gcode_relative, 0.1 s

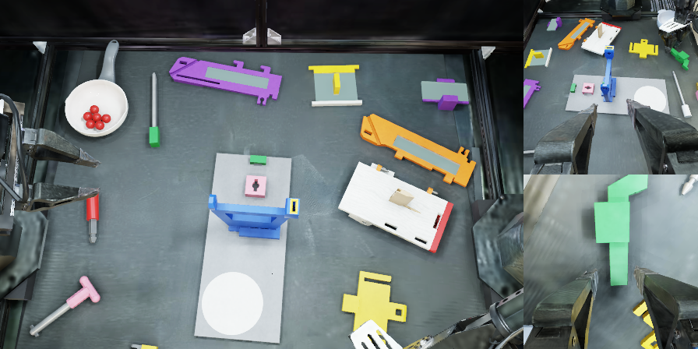R -202 -184 25, -14 21 -97, 82 58 1, 36. L 27 199 302, 8 -87 -49, -100 -9 -1, 29. Camera -173 -23 868, 35 2 -94, 2 -100 -1

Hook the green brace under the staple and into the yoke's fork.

T1 G91 G1 X0.4 Y-0.7 Z0.2 A0.0 B0.0 C0.0 S35.1
T2 G91 G1 X0.0 Y0.0 Z0.0 A0.0 B0.0 C0.0 S29.0
